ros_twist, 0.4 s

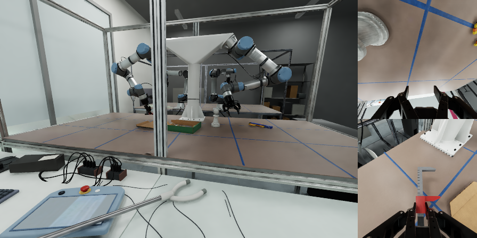R 166 -442 78, -27 27 -93, 71 71 0, 26. L 380 400 133, 61 26 -74, -23 96 16, 75. Camera 1688 256 341, -95 -23 -20, -24 97 0

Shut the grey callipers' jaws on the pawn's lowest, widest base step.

right_twist: {linear: {x: 0.050, y: 0.138, z: -0.028}, angular: {x: -0.02, y: 0.00, z: -0.06}}
right_gripper: {position: 0.000}
left_twist: {linear: {x: 0.000, y: 0.000, z: 0.001}, angular: {x: 0.00, y: 0.00, z: 0.00}}
left_gripper: {position: 0.075}
